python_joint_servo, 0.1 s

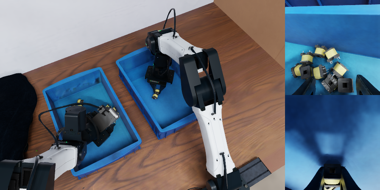R joints -6 139 112 -72 -7 33, 427 -283 29, -12 14 -98, -65 -76 -3, 14. L joints -30 116 56 18 22 38, 380 -52 53, 40 -68 -62, -92 -29 -28, 45. Camera -16 12 834, 47 -24 -85, -46 -89 0
right.servo_j([-0.109, 2.421, 1.957, -1.263, -0.129, 0.576])
right.gripper.move(0.014)
left.servo_j([-0.530, 2.020, 0.981, 0.316, 0.391, 0.662])
left.gripper.move(0.045)

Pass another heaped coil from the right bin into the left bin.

right.servo_j([-0.134, 2.316, 1.937, -1.271, -0.208, 0.330])
right.gripper.move(0.009)
left.servo_j([-0.528, 2.022, 0.984, 0.315, 0.393, 0.663])
left.gripper.move(0.046)
